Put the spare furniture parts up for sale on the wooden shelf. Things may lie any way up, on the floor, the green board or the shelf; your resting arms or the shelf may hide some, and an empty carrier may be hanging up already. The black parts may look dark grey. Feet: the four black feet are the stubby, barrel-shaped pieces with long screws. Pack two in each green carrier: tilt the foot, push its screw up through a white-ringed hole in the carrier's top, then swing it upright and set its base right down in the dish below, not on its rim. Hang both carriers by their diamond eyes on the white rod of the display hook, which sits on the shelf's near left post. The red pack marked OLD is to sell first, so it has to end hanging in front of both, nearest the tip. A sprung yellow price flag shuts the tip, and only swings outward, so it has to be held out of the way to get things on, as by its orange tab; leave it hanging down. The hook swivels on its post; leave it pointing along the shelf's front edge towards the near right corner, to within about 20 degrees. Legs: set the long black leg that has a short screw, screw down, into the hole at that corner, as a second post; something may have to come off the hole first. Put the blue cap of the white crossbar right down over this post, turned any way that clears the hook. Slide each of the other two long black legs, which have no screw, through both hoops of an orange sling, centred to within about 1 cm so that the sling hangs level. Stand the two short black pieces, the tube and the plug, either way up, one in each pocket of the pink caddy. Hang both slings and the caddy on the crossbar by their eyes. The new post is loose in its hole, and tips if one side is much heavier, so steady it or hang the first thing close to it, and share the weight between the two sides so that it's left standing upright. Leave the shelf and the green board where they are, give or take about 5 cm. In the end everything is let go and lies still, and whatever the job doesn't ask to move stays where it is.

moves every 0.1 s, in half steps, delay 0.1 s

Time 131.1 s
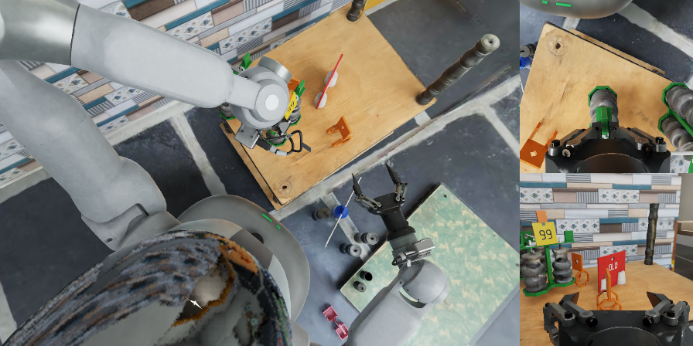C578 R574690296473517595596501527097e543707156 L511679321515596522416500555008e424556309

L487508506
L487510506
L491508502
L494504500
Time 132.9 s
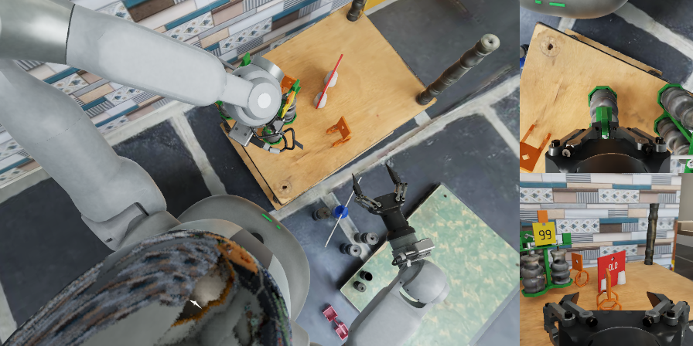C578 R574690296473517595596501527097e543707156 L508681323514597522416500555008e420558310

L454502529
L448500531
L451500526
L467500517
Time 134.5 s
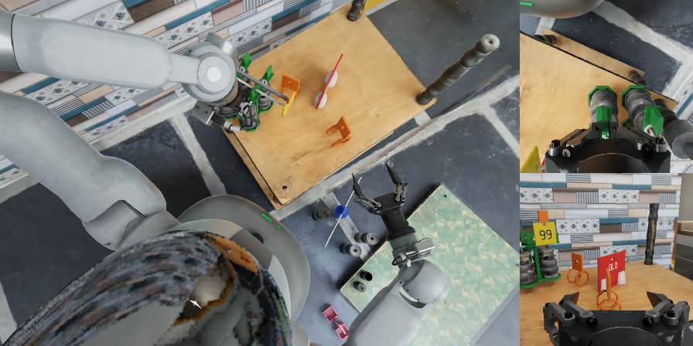C578 R574690296473517595596501527097e543707156 L489683334515596522416501555009e398569310

L497502500498500501515
L499500498498500501505
hold
Le497508505
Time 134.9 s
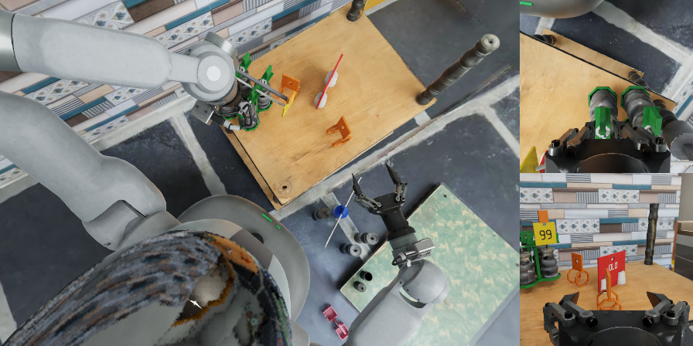C578 R574690296473517595596501527097e543707156 L489683335515597522416501554024e397569310

Le497508505
hold
hold
hold
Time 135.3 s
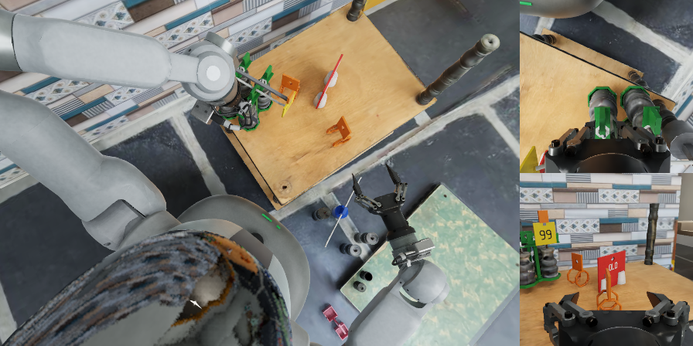C578 R574690296473517595596501527097e543707156 L489683335515596522416500554024e397570310

hold
L496486495
L493470492
L494438490
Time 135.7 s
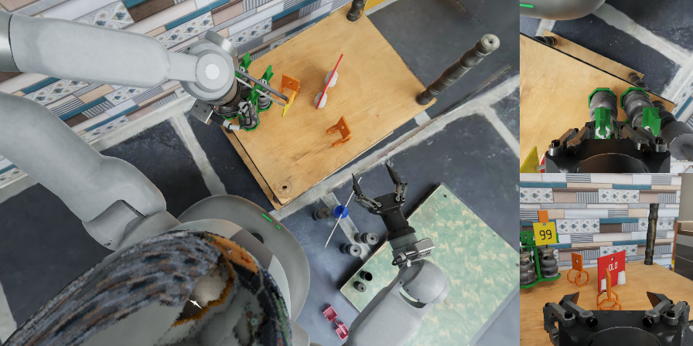C578 R574690296473517595596501527097e543707156 L489681334514597521416501554024e396569309

L491416487
L506414500504498499500
L516426510504496499500
L534442524504496499500e524482500
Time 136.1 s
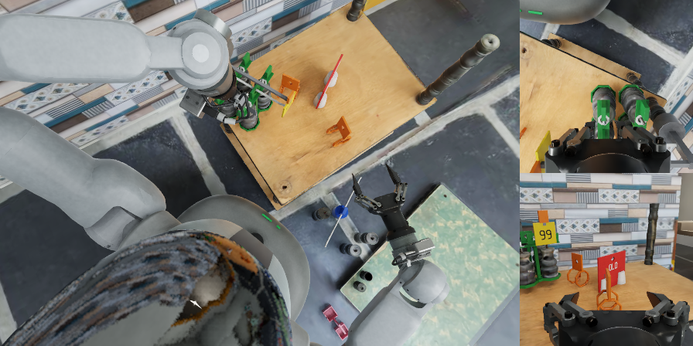C578 R574690296473517595596501527097e543707156 L488666331514597521415500553024e394565301

L547452536504496499500e539486521
L574468555504494499505
L595476574504494499505
L607486579503494497506
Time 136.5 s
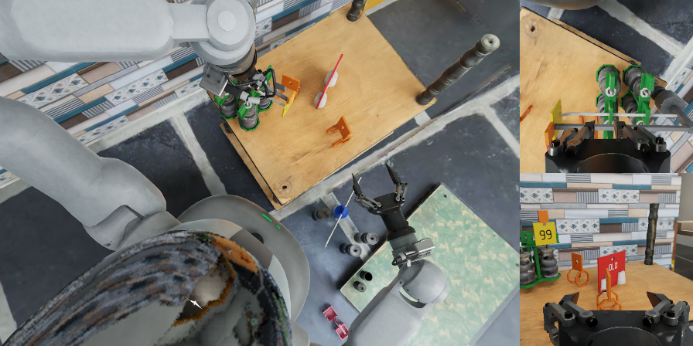C578 R574690296473517595596501527097e543707156 L500658340513596524414499550027e405561304

L612488581503496497500e606500556
L606504562502498496505e598510556
L600516543
L603540522500498500505
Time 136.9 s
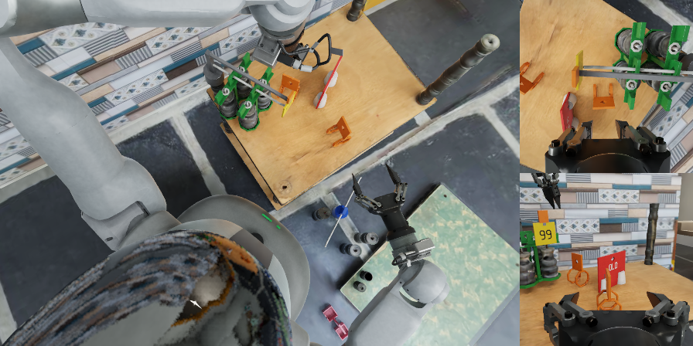C578 R574690296473517595596501527097e543707156 L521658353514596525413500548032e427560313

L613558511
L602582502496498501505e616536537
L591592501e605550539
L563590506498498501500
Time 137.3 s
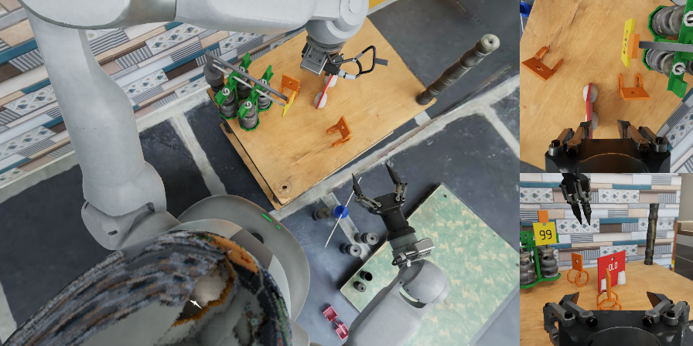C578 R574690296473517595596501527097e543707156 L542672355513596524412500547037e450564319

L543580508498498501500
L522556510
L511536509
L504516507e503516513
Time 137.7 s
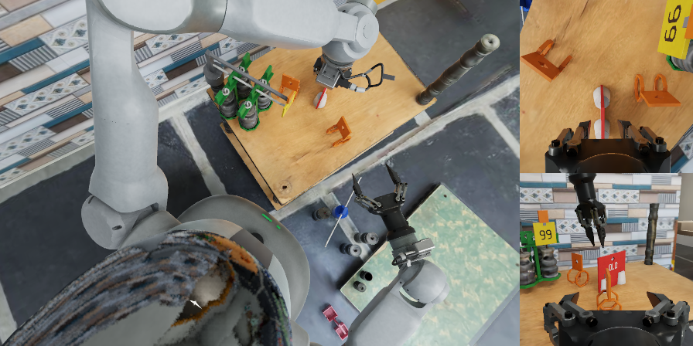C578 R574690296473517595596501527097e543707156 L550687356512597523411500546038e462571324

L501506504e498512510
hold
hold
hold
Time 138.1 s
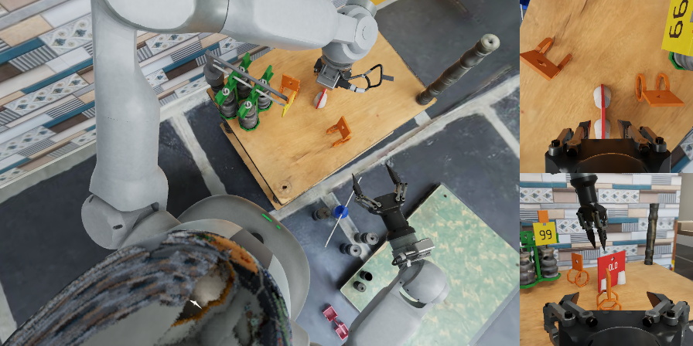C578 R574690296473517595596501527097e543707156 L550688357512597523411500546038e462573326

hold
L504522505
L508542509
L505548506
L504536507
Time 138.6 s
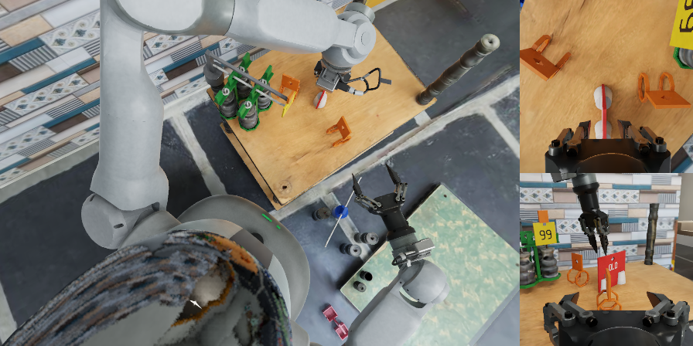C578 R574690296473517595596501527097e543707156 L551693358512596523411500546038e464575327

L502518506
L502516506e499518514
L502518506e497520515
L501518502
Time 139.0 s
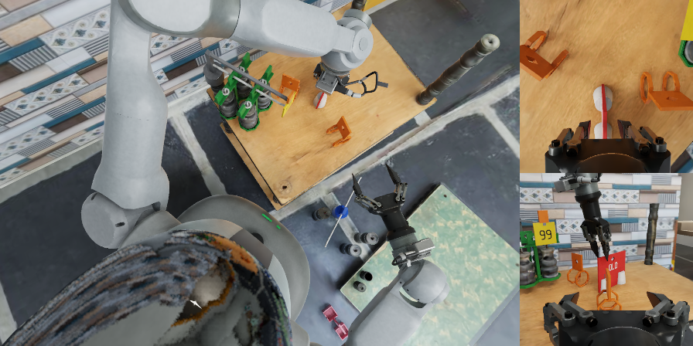C578 R574690296473517595596501527097e543707156 L552698359512596523411500546038e465579329

L504514502
L504512505
L503514503
L503514503
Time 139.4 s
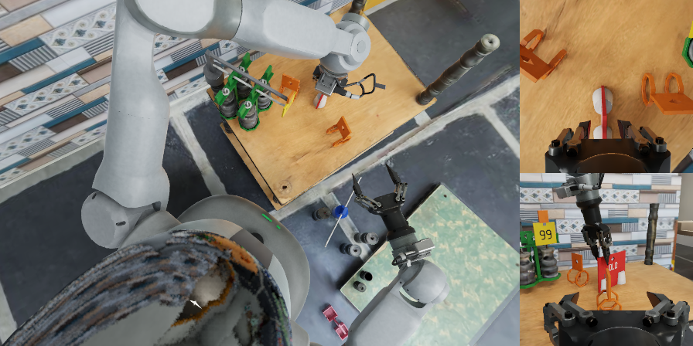C578 R574690296473517595596501527097e543707156 L552701360512597523411500546038e466581330

L501510502
L500504500500502500461
L501502502500502500461e495506507
L500502500500500500472e495508507
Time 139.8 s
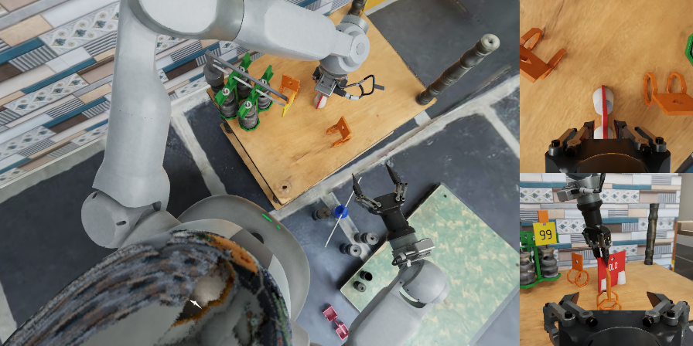C578 R574690296473517595596501527097e543707156 L552702360512596523411500547017e466582331

L499500498497500500492
L499500498498500501494
L500500500500500500494
L500502497500500500494
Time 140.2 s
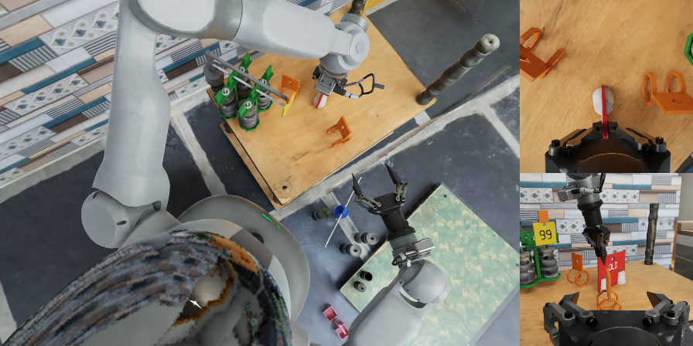C578 R574690296473517595596501527097e543707156 L552702360512597523411500546006e466583332

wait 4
L500488497
L500474497
L499444493
L498420489500502500494
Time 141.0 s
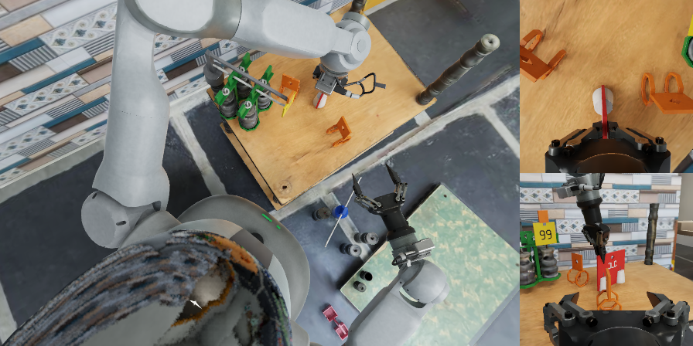C578 R574690296473517595596501527097e543707156 L552699359512597523411500546006e465581331

L491412468501504502494
L485416452501506502494
L473424426500508503494
L462430416500506503494
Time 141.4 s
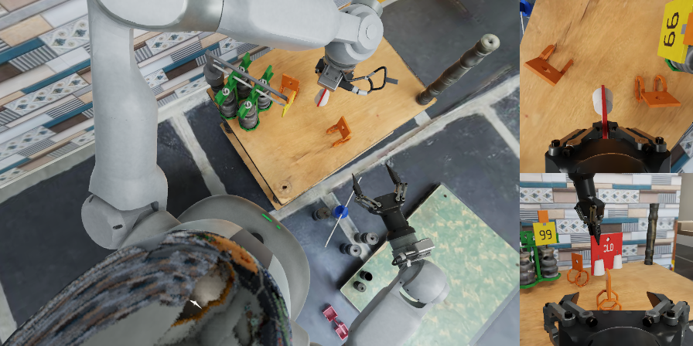C578 R574690296473517595596501527097e543707156 L549683352511597523413498549006e459572326

L459450422501506502494
L457466437504506502494
L456494446
L459512449
